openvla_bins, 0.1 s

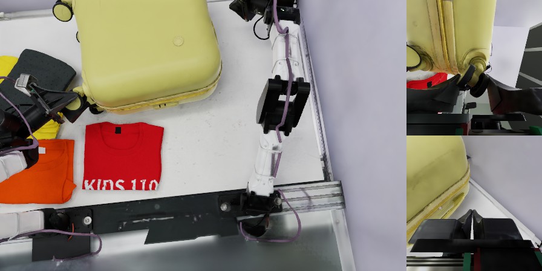R 96 -421 844, -74 -49 46, 61 -77 17, 0. L -350 -103 739, 73 -66 17, 0 -25 -97, 66. Camera 885, 0 -20 -98

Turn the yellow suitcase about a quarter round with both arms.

128 128 128 128 128 128 0 128 128 128 128 128 128 126
